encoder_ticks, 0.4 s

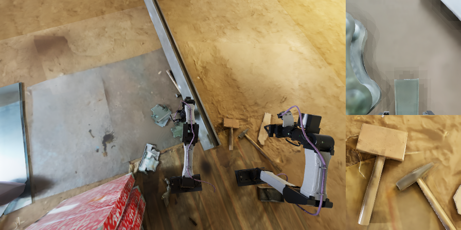R joints -14 75 90 -80 -6 -12, 271 -274 418, 45 0 -89, 0 -100 0, 90. L joints -8 164 138 -82 -27 -117, 453 238 57, -22 48 -85, 96 26 -10, 16. Camera 147 304 1204, 30 -3 -95, -10 -100 0
1894,2896,3077,1138,1980,1915,90,1954,3920,3613,1117,1746,722,16

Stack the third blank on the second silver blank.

1894,2896,3077,1138,1980,1915,90,1954,3931,3607,1135,1746,721,0
